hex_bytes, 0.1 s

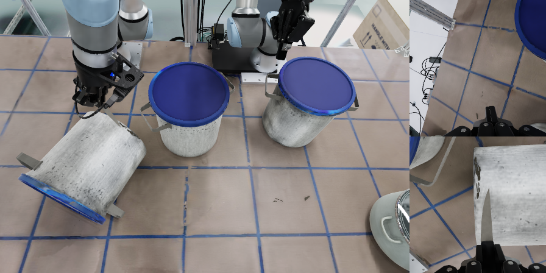R -249 475 370, -31 95 9, -42 -5 -91, 17. L 209 364 444, -9 81 -57, -31 53 79, 1. Camera 795, 5 87 49, 100 -6 0

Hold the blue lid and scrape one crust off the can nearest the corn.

800800800800800800FF78C47648527E486C7FCFFF
